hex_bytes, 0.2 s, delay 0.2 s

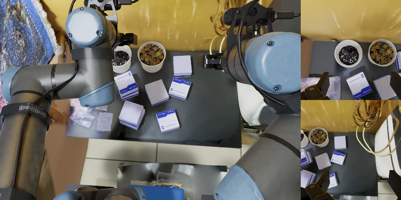R 163 586 290, 3 89 45, 100 -2 -3, 88. L -130 729 429, 1 90 43, 100 -1 -2, 88. Camera 1028, -3 95 32, 100 3 0

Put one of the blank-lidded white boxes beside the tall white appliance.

8008008008008008000007289AA8CA7F482C7F3000
